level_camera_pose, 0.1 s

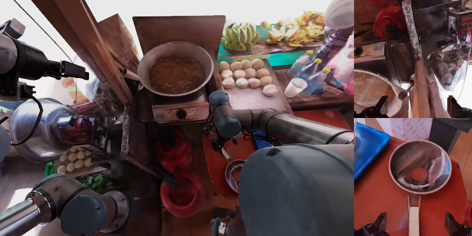R 215 762 221, 26 87 -41, -85 0 -53, 87. L -332 332 328, 8 87 49, -99 3 12, 88. Camera 759, -5 88 47, 100 5 0
R554690305526587459415500447087 L417583332508587549401503512088

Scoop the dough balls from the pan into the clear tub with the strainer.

done
